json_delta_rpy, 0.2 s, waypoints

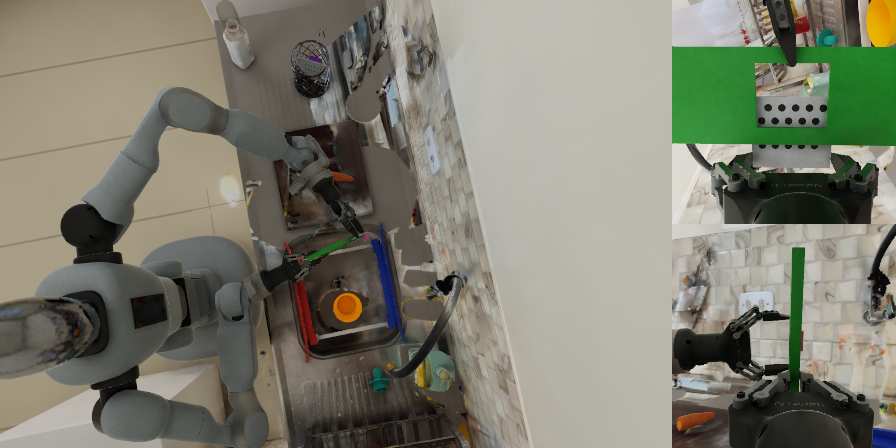R 529 59 162, 96 26 5, 26 -97 0, 12. L 635 82 191, 41 -91 6, 28 7 -96, 92. Camera 537 16 1456, 3 9 -100, 98 -19 1

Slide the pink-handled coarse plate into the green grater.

{"right": {"position": {"x": -0.4, "y": 0.7, "z": 0.8}, "rotation": {"roll": 0.0, "pitch": 0.5, "yaw": 0.7}, "grip": 0.00}, "left": {"position": {"x": -0.6, "y": 0.1, "z": -0.3}, "rotation": {"roll": -0.2, "pitch": -0.3, "yaw": 0.4}, "grip": 1.00}}
